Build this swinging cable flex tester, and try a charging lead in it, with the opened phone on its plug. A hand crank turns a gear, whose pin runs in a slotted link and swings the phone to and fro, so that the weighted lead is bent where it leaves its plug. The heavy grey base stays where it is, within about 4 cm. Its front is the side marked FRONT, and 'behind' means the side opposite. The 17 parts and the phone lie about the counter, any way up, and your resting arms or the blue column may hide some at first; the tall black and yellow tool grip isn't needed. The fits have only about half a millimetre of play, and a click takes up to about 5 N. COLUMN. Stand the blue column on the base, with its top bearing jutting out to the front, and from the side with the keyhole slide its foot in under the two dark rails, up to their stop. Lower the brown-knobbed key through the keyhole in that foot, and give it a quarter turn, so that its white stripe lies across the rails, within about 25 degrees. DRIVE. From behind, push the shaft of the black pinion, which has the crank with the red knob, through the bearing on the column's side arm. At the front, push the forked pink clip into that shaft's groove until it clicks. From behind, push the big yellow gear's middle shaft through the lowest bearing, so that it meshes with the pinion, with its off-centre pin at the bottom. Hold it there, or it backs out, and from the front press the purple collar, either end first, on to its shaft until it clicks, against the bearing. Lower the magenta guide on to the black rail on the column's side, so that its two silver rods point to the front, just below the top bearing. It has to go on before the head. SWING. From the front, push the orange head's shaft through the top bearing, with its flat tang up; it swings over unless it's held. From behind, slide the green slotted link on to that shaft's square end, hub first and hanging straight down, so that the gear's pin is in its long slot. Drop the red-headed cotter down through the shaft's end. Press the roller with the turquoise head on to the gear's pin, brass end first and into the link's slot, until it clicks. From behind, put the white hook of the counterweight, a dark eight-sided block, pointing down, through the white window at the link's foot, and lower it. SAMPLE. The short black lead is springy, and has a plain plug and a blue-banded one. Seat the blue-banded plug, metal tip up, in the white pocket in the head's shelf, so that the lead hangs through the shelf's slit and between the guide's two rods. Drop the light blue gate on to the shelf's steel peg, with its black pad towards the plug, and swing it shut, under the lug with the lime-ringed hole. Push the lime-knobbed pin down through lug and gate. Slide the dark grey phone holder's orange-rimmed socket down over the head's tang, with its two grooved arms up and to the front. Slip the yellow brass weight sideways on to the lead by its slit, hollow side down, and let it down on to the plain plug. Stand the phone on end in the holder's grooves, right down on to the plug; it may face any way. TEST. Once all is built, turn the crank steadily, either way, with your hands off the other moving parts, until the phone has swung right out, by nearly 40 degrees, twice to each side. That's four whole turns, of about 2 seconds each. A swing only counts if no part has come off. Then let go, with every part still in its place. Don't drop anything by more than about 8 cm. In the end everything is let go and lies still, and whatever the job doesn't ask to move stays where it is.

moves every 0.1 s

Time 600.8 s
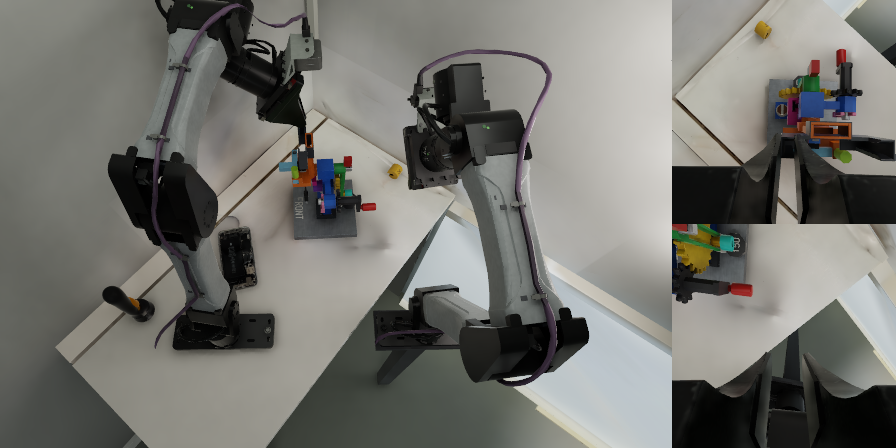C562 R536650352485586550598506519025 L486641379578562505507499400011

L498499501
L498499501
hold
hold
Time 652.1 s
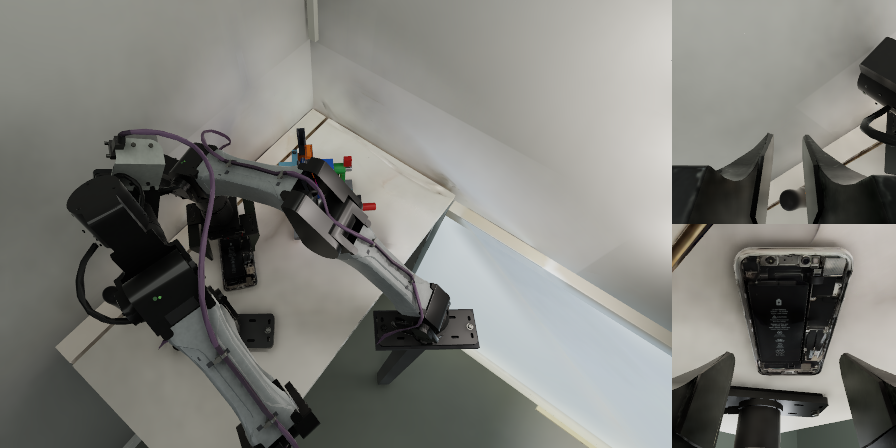C562 R443700340501600500598499522086 L413632332446530579579551535024

R504490499
R502491500
R501493500
R500494501
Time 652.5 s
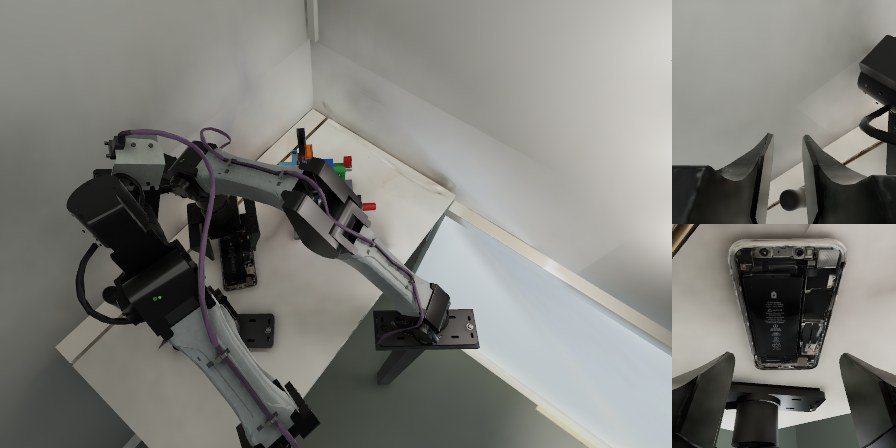C562 R444699340502600499597498522086 L413632332446530579579551535024

R500496501
R499496500
R499496500
R499496500
R499496500
R499496500
R499497500
hold
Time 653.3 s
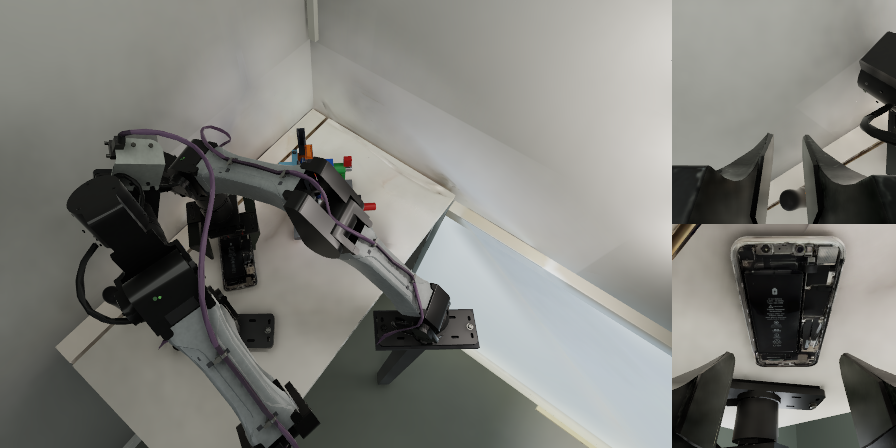C562 R444698340501600500598499522086 L413632332446530579579551535024

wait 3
R500504500
R499506501
R500511501
R500515501501500501500
R500515501
R498514502
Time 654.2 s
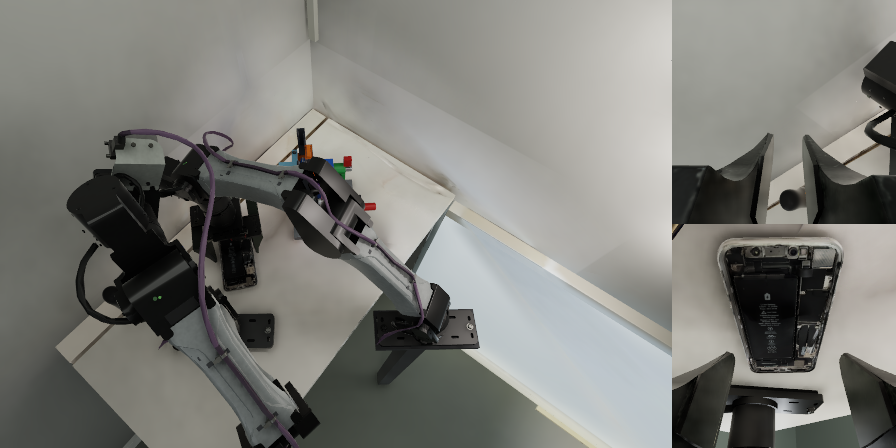C562 R445701339502600499597498522086 L413632332446530579579551535024

R495510504
R496510503
R497511503
R497511502
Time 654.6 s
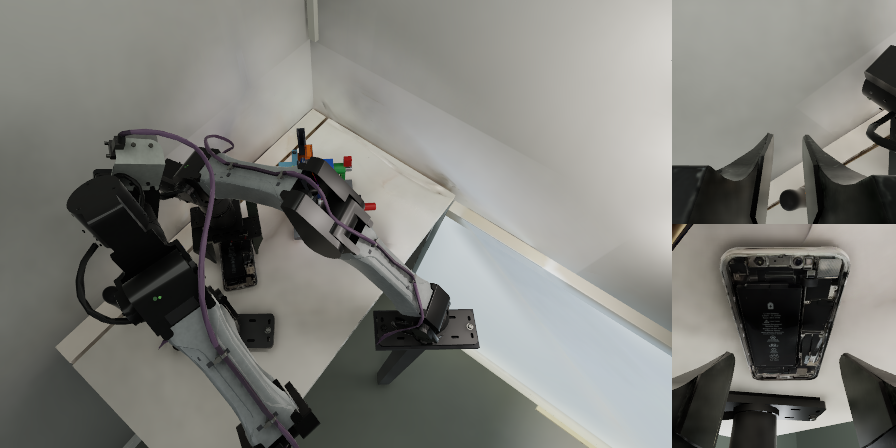C562 R444703340501600500598499522086 L413632332446530579579551535024

R497510502
R498510502
R499509502
R499508502
